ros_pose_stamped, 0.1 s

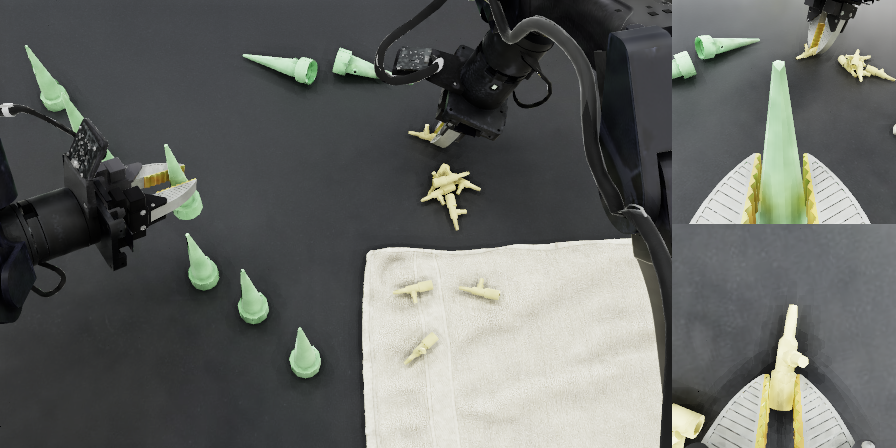R 481 -129 15, 1 33 -94, 96 -26 -8, 9. L 369 151 115, 51 -81 -30, -83 -55 8, 17. Camera -15 1 716, 48 0 -88, -4 -100 -2
right_pose: {position: {x: 0.4813, y: -0.1289, z: 0.0154}, orientation: {x: -0.788, y: -0.593, z: -0.106, w: 0.128}}
right_gripper: {position: 0.0086}
left_pose: {position: {x: 0.3688, y: 0.1505, z: 0.1145}, orientation: {x: 0.720, y: -0.360, z: 0.507, w: 0.309}}
left_gripper: {position: 0.0167}

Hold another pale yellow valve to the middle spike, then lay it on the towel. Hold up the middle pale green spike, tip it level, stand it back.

right_pose: {position: {x: 0.4638, y: -0.1127, z: 0.0613}, orientation: {x: -0.773, y: -0.598, z: -0.164, w: 0.136}}
right_gripper: {position: 0.0000}
left_pose: {position: {x: 0.3594, y: 0.1218, z: 0.1488}, orientation: {x: 0.662, y: -0.432, z: 0.509, w: 0.339}}
left_gripper: {position: 0.0000}
